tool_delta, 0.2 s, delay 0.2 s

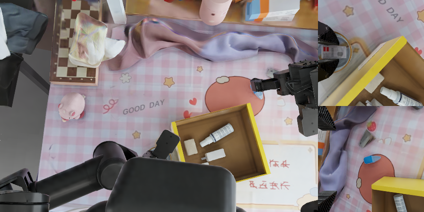R 315 1062 253, -8 95 30, -96 1 -26, 105. L -2 1212 30, 15 96 23, 85 0 -53, 26. Camera 1263, 0 99 16, 100 0 0

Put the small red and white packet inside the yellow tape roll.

R500500500500500500499 L502500493500500501514
